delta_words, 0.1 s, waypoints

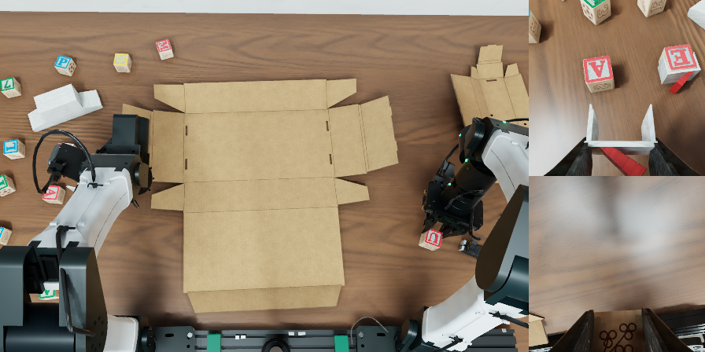R 347 834 171, -15 91 -39, 93 -1 -37, 30. L -321 807 255, -70 70 17, 26 2 97, 36. Camera 903, 2 95 32, 100 -2 0

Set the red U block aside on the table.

R right 2 down 46 near 3 ccw 2 close 11 L left 39 down 23 near 11 tipaway 2 ccw 11 tipleft 9 close 7
